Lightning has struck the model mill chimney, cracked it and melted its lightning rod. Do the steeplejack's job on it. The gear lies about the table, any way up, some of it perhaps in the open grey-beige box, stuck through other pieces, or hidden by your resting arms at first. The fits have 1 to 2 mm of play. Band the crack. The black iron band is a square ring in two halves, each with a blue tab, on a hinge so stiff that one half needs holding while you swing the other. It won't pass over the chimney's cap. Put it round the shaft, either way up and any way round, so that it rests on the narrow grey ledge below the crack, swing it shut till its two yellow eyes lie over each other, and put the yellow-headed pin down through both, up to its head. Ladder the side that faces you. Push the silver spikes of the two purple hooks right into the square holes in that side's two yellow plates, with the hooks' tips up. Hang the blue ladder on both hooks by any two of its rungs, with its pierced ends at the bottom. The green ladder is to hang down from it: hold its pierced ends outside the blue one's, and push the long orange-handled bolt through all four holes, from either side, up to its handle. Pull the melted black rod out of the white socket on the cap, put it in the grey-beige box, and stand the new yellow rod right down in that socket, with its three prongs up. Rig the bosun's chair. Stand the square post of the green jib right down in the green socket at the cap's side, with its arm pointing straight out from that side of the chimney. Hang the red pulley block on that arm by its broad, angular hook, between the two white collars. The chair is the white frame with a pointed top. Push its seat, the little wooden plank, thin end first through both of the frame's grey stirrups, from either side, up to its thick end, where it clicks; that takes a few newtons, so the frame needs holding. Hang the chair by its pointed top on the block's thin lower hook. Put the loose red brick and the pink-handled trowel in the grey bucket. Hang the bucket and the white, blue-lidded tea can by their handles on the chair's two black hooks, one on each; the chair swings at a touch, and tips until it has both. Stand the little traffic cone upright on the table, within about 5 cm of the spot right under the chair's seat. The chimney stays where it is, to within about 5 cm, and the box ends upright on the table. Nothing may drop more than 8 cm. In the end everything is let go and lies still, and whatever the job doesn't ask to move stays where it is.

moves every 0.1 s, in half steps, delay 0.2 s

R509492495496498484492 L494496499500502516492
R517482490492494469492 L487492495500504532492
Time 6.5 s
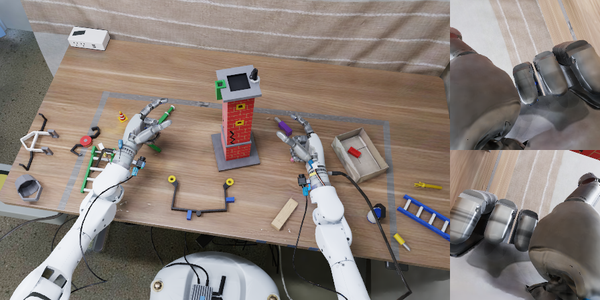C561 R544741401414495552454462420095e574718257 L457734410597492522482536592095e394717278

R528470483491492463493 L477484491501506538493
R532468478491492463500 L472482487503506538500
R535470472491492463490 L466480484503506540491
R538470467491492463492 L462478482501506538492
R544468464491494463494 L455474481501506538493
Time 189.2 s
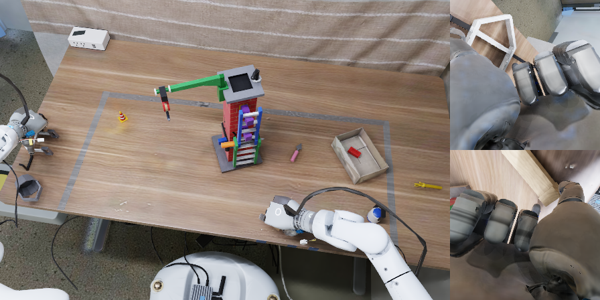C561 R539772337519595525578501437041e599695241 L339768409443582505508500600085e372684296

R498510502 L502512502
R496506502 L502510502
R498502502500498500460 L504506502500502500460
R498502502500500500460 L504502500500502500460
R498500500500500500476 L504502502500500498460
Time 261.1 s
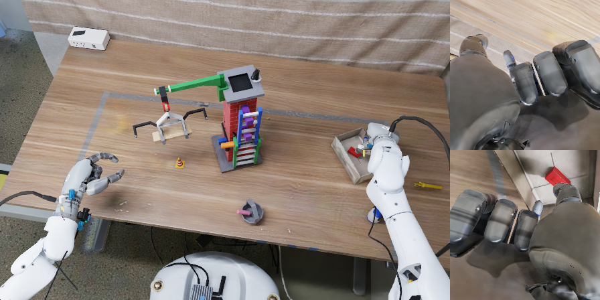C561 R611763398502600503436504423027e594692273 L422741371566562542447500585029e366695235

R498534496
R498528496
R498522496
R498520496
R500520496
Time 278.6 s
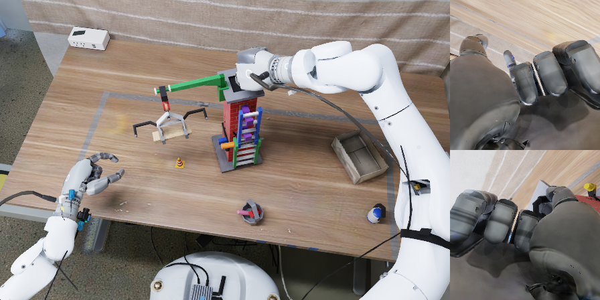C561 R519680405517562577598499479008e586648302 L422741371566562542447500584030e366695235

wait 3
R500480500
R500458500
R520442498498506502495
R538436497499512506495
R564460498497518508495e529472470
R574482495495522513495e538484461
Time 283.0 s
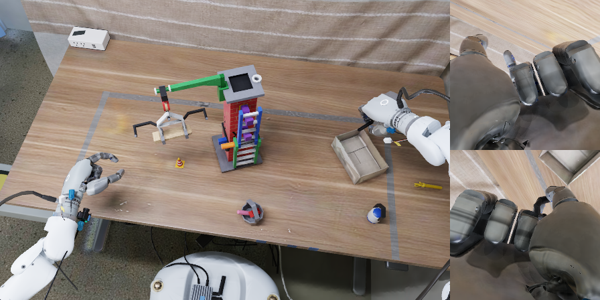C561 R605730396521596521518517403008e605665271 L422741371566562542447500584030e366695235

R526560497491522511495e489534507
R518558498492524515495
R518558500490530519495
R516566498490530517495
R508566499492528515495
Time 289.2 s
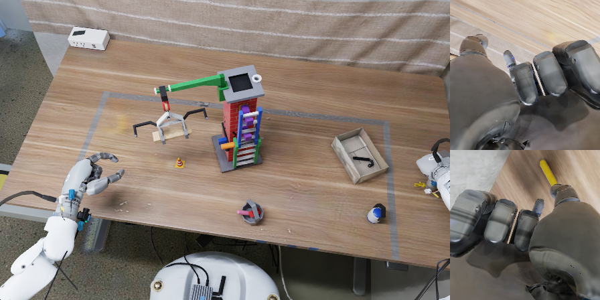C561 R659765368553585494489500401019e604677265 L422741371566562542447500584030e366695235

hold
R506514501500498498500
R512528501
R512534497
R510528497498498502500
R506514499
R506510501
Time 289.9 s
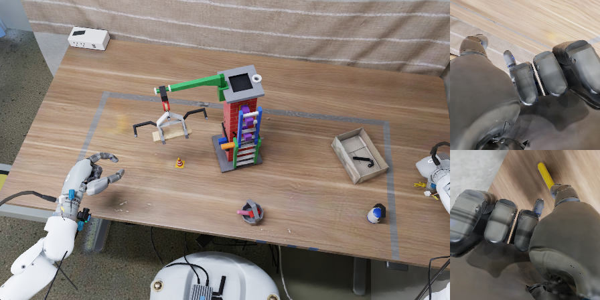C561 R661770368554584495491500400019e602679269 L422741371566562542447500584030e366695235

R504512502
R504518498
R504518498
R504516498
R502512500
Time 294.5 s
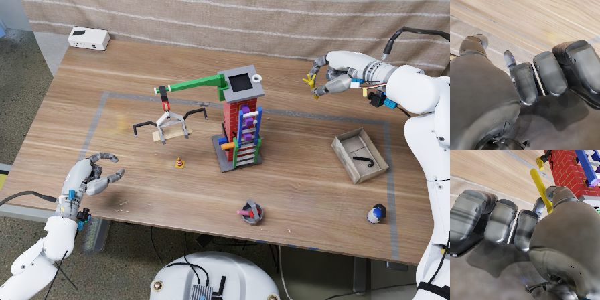C561 R551679394456590500496498400008e600671279 L422741371566562542447500584030e366695235

R444470519502500514495
R430464519504498518495
R453474512503498512495
R451478514502498514495
R446478521502500518495
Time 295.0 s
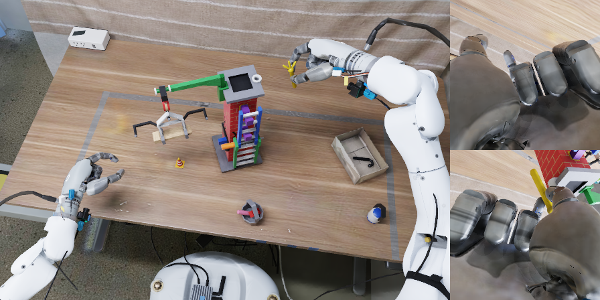C561 R538673397446584501496499400008e596673285 L422741371566562542447500584030e366695235

R446480521502498518495
R458486515500498514495
R475492511499500508495
R479498513501500510495
R482502514502500514495
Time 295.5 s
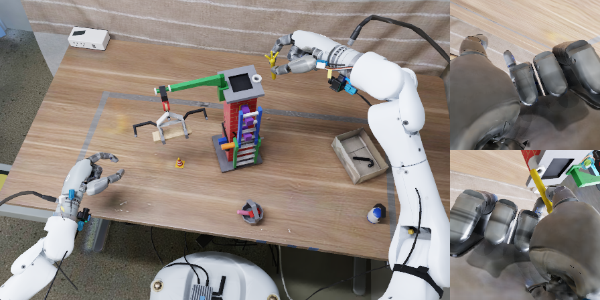C561 R527669401436577501498499400008e592676290 L422741371566562542447500584030e366695235

R481508510501500512495
R485508510501500510495
R487502508501500510495
R489504509499500508495
R489504509499500508495
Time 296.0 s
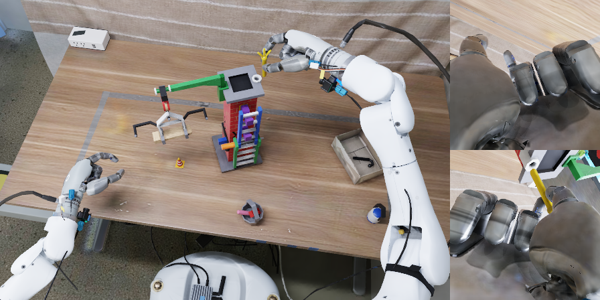C561 R522670404428570501498500400008e589680291 L422741371566562542447500584030e366695235

R489502509501500510495
R493502505
hold
hold
R500496502
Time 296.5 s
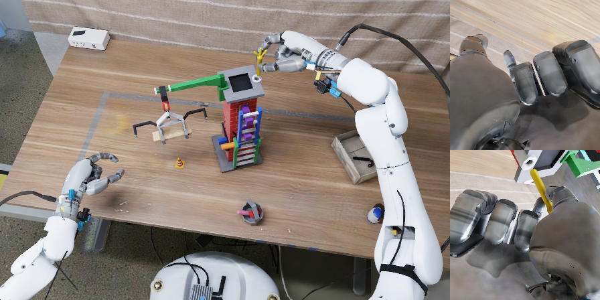C561 R520671405425566501498500400008e587682291 L422741371566562542447500584030e366695235

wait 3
R498506500504498502509
R496516500506496503500
R498518498
R500512500
R500510500
R500518500
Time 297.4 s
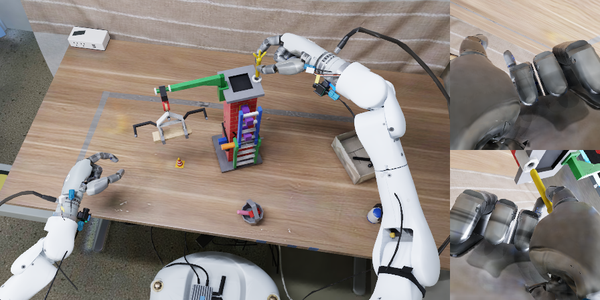C561 R519672405424565502500502400008e587684290 L422741371566562542447500584030e366695235

R500524500
R500524500
R500520500
R500520500
R502524500
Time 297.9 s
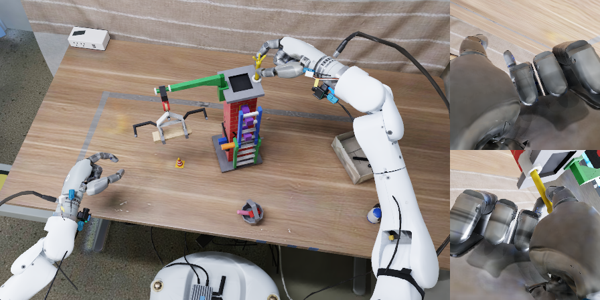C561 R519675405424564502500503400008e587686289 L422741371566562542447500584030e366695235

R502530500
R500522500
R500512500
R500508500
R500508500
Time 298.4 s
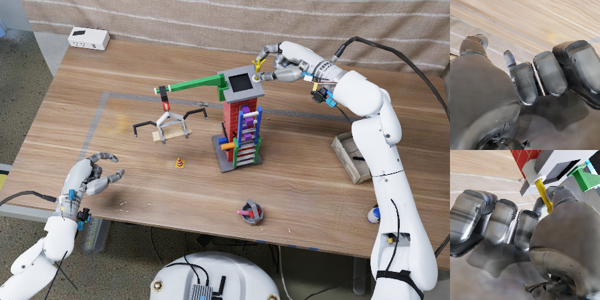C561 R519678405423564502500503400008e587687289 L422741371566562542447500584030e366695235

R500506500
R500506500
R500504500
hold
hold
hold
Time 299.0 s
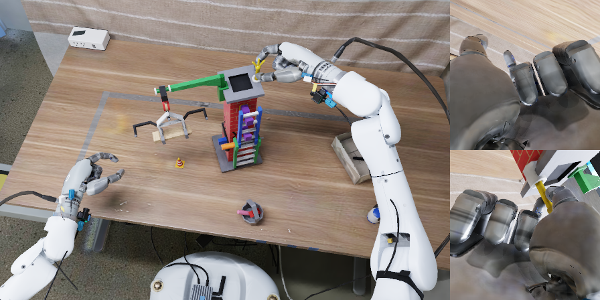C561 R519679405424565502500503400008e587687289 L422741371566562542447500584030e366695235

R500500500500500500517
R500500500500500500517
R500500500500500500508
hold
hold
hold
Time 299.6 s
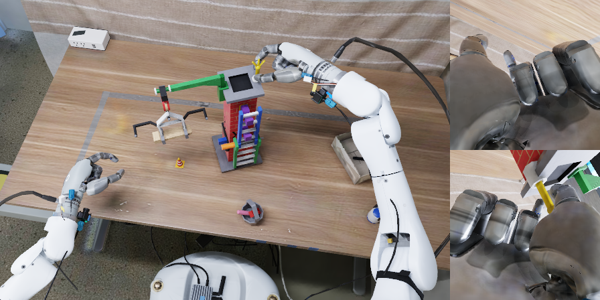C561 R519679405424565502500503400019e587687289 L422741371566562542447500584030e367695235

hold
R528488501 L515498494490498487500
R554474500 L531498488483496472500
R547474502 L525496493490498481500
R545486489503502488500 L523494493490498483500
R551504470501498478500 L533496490483496474500
R544500477502500482500 L527494493487498479500
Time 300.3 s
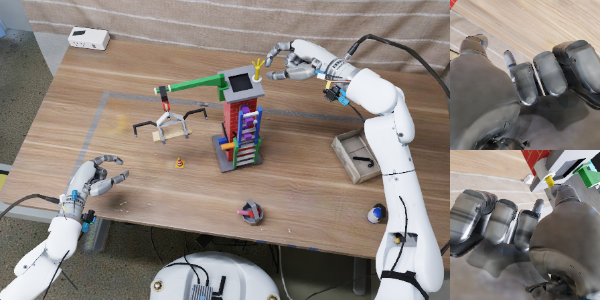C561 R528678404426567501500502400019e590684287 L426741369574555538446517582030e368697233

R539506475504500483509 L524492495490498485500
R542520463502498480509 L525494493488498481500
R553532457501498476500 L529492490487498479500
R535522472500498484500 L517494494492498487500
R535522470500498486506 L519494494492498487506
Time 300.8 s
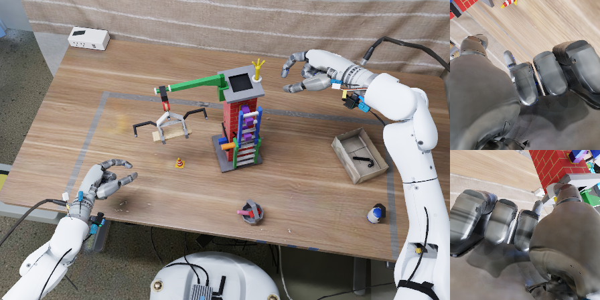C561 R538681397438578502501503400027e595681281 L433741366582546533448535578030e371700232

R542528463502498482506 L525496493490498481506
R552534460502500480500 L531494490487498479500
R535526470500500486500 L521496493490498485500
R535528470499500488500 L521494493492498485500
R542532463500498486500 L527494491490498481500
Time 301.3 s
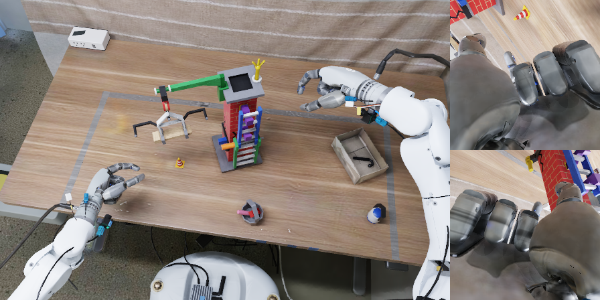C561 R550689388451587502502504400032e601678271 L439740364588536531453551572034e374703230

R552536460500498482500 L531494490487498479500
R537528471500500486500 L521494493490498487500
R535528472501500488507 L521494493490498487500
R540534463500498486507 L527494491488498481500
R550540460500500484500 L529494490487498479500
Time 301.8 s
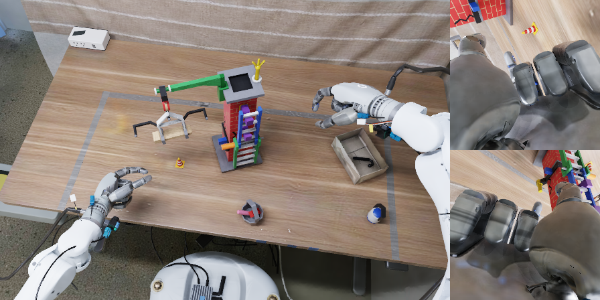C561 R559696381462593502503504400035e605675262 L445739362592525530461564566034e377706229

R537530469499500488500e501514472 L522494495492498487500
R536532467499498488505e497524476 L521496493492498487500
R536532465501498490505 L527494491490498481500
R550540462500500486500 L531496488487496479500
R537532471499500488500e497520474 L521496493490498485500
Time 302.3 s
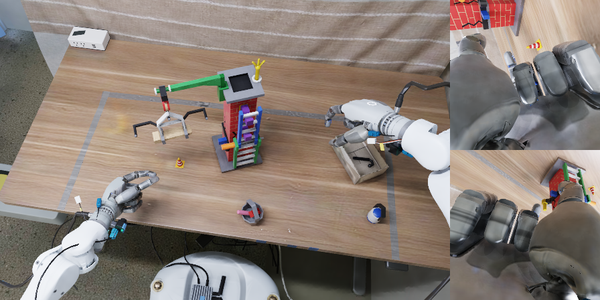C561 R570704372474596502505504400042e606675254 L451738359594514530471576558034e381710228

R537534469499500488506e493536479 L523494493490498485506
R536534467501500490506 L525494491490498481506
R546540462500500486500 L529494488487498479500
R533532472499500490500 L521496491490498487500
R533532470499500490500e491532479 L521494493490498487500
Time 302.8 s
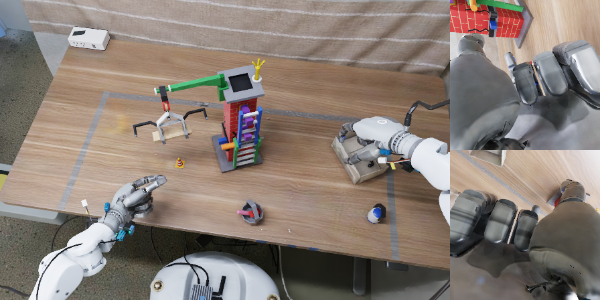C561 R580712365485599503506503400047e606678247 L456737357595503531481584550039e385713227

R542538467500500486500e489538475 L527494491488498481500
R542540465503498488500 L531494490487498479500
R529528472501498490500 L521496493492498485500
R533532474499500490508 L521496493492498485500
R541538469500500486508 L525496491488498481500
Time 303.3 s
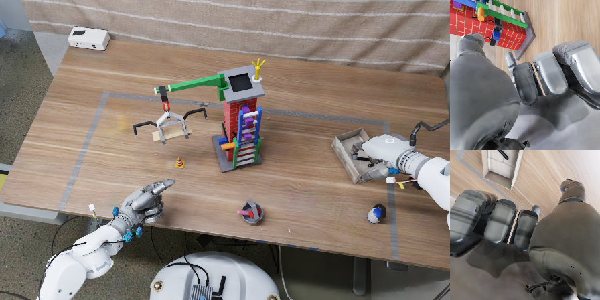C561 R589722358497600503507503400047e605683240 L462736355594492533493591541039e391716226

R544546464500500484500 L529498488485498480500
R529534472501500490500 L519498494490498487500
R527534475501500488500 L519498494490498487506
R535540474502498482500 L525496491488498481506
R538548467500498482500 L529496488487498479500
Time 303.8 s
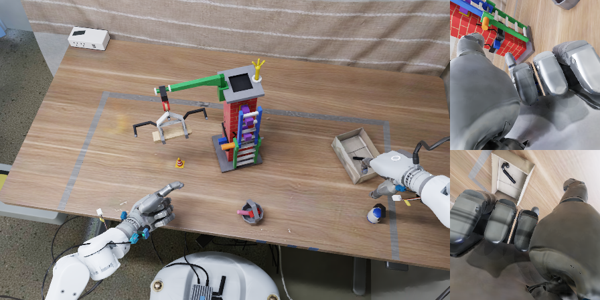C561 R600732351512599503507502400054e603686233 L468735352591481537507595531042e396718225

R525534475501500488500 L519498492490498487500
R524538479500500486500 L521498491490498485500
R530548478501498478500 L527496491487496479500
R531558474501498476500 L531498488485496478500
R520552479499498478500 L533498486481496474500e523504491
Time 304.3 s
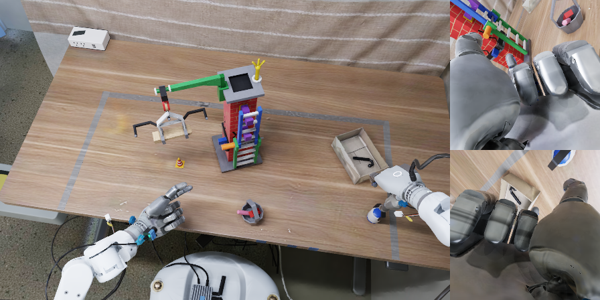C561 R610743345530595504508501400054e601689228 L475734350586470541523595522044e402720223

R512546486500498480500 L536496484478496468500e527504491
R500526496501498490500 L538496483478496466505
R492512497 L539496485478496466505
L535496488478496466500
L535496488478496466500
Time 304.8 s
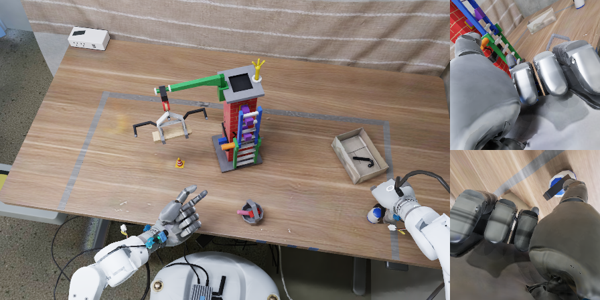C561 R613752342542591504510500400054e599692223 L484732346574456551548588506048e410721220

L531498488476494469500
L531498488476494467500
L529498488478496466500
L525500489478496468500
L513502494486498482500
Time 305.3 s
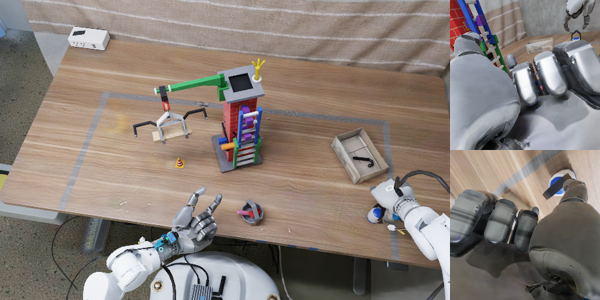C561 R613752342542591504510500400054e599692223 L491730344558448562570571494048e419721217

L513500494486498482500
L514498496483496476500
L514498496485498480500
Re498502500 L508504497493500491500e482500500
L508500497490498485500e488500499
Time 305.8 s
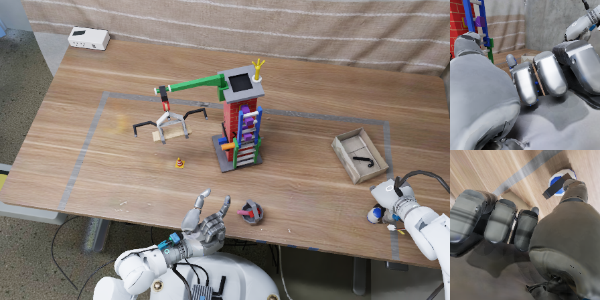C561 R613752342542591504510500400054e599692223 L495729343545446571583554487048e424721215

Re498502500 L508500497490498487500e486500500
L510498497488498481500
L508500497490498485500
Re500500500 L506502497495500495500e492500501
L504498500490498485500
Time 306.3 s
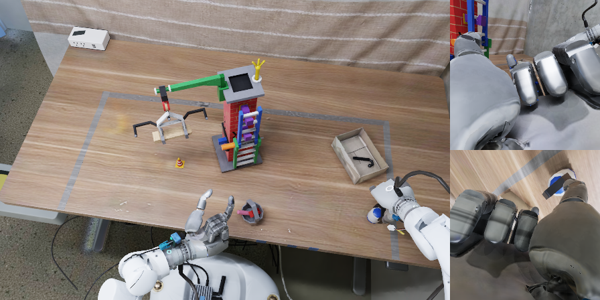C561 R613752342542591504510500400054e598693223 L496729342536447577590540485048e423720215

L506494501483496472500
L506498501485496478500
Re500500500 L504504500493500493500e492500501
L502502498496500497500
hold
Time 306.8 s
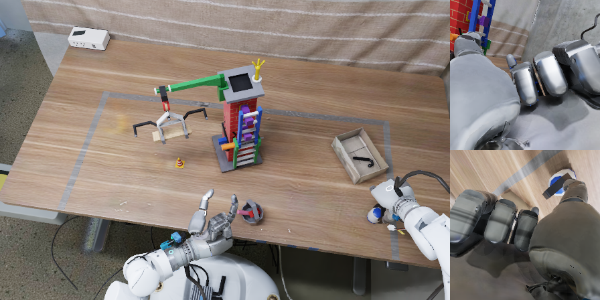C561 R613752342542591504510500400054e598693223 L497728342528450582595526484048e424720214

hold
hold
hold
R504516502500498498500
R506530501
R504538500498496502500
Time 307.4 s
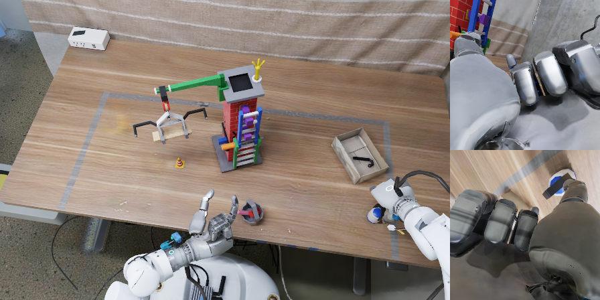C561 R613752342543590505510500401054e598693224 L497728342527451583595525483048e423720214

R502532500
R504518500
R500514500
R502516502
R502518500
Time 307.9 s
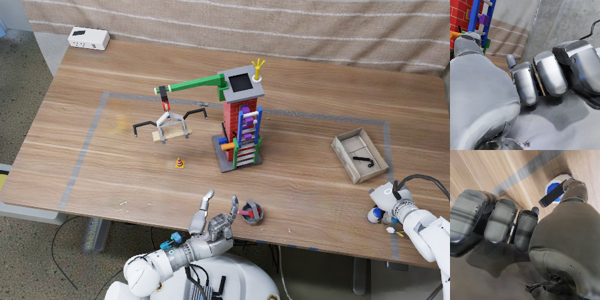C561 R615758342542590505512500401054e598693225 L497728342527451583596524483048e423720214

R502518500500498500500
R502516500
R500514498
R500512500
R500508500500500500460
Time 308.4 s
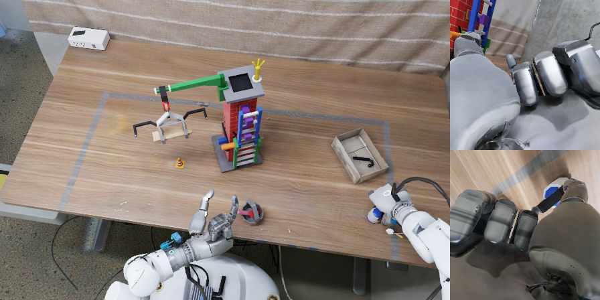C561 R615762343543590506513500401054e598694225 L497728342527451583596524483048e423720214

R500504498500500500460
R498502498500500500463
R498502498500500500463
R498502500500500502463
hold
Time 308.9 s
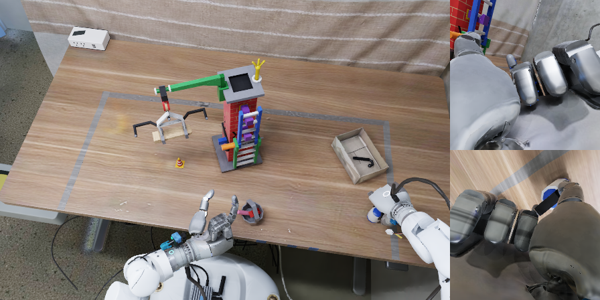C561 R616763343543590506513500401041e598694225 L497728342527451583596524483048e423720214

hold
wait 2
R494474501
R490448501500496500490
R471442514506484497490
R452454520508476497490
